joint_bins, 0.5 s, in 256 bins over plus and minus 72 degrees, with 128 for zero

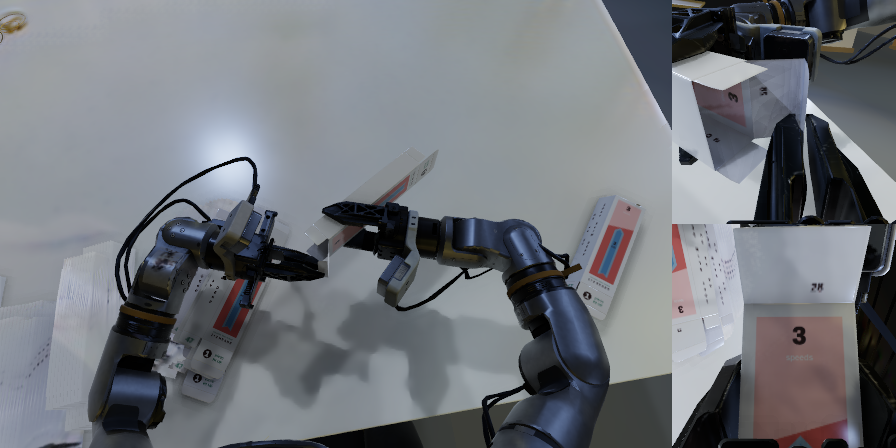R joints -48 -51 39 32 -30 -68 -8, 320 -49 133, 29 96 -4, 13 0 99, 49. L joints -48 29 -23 20 -40 19 -87, 262 -23 132, -32 -95 2, -94 32 13, 5. Camera 88 -28 653, 41 -5 -91, -11 -99 0

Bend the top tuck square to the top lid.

127 128 128 129 128 127 128 115 127 131 123 127 122 126 130 0
